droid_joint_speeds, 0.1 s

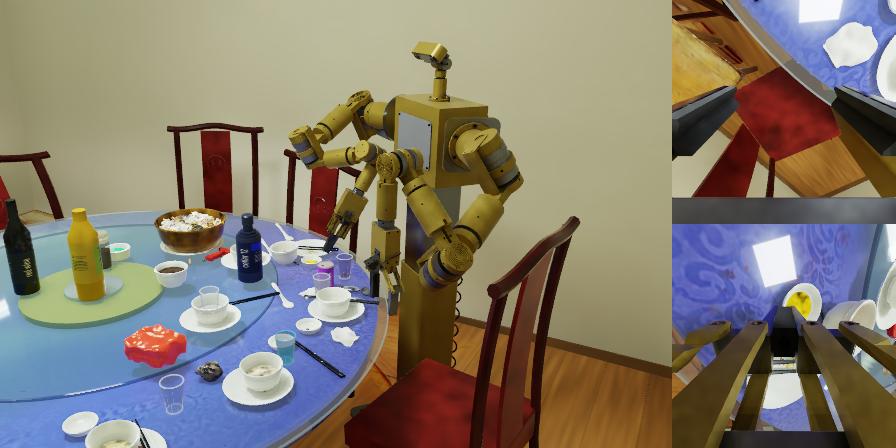R joints -28 100 6 -100 39 122 30, 291 -132 62, 48 -8 -88, 86 -15 48, 0. L joints 33 48 -62 -114 -77 135 -70, 352 490 145, 1 1 -100, 3 -100 -1, 91. Camera 931 1744 877, -32 -88 -34, -94 34 0

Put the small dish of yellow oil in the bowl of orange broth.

[-0.03, 0.01, -0.11, 0.13, -0.10, -0.06, -0.04, 0.75, 0.00, 0.00, 0.00, 0.00, 0.00, 0.00, 0.00, 0.00]
